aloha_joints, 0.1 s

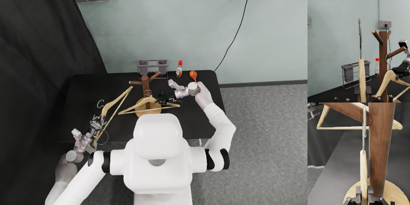R joints 52 30 -58 -61 42 -2 73, 456 -6 161, -13 96 -26, 99 12 -6, 12. L joints 69 41 -35 -119 -57 -35 -38, 296 307 269, 82 -54 18, -55 -84 0, 12. Camera -170 4 1216, 50 1 -87, -3 -100 -2
[1.198, 0.717, -0.604, -2.085, -0.996, -0.604, -0.666, 0.17, 0.903, 0.516, -1.013, -1.063, 0.725, -0.030, 1.269, 0.17]

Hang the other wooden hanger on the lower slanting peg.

[1.198, 0.717, -0.604, -2.085, -0.996, -0.604, -0.666, 0.00, 0.902, 0.515, -1.013, -1.067, 0.726, -0.030, 1.269, 0.00]
